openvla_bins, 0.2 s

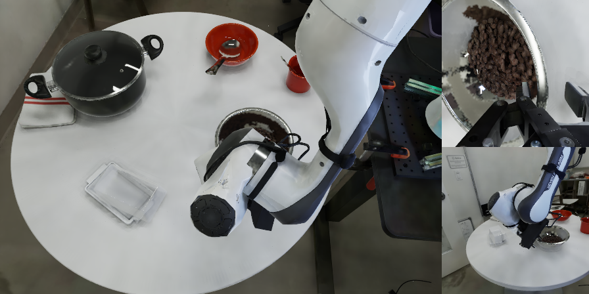R 48 68 822, 19 -10 98, -26 95 15, 45. Camera 814, 1 -46 -89

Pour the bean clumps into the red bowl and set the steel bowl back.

128 128 128 128 128 128 129
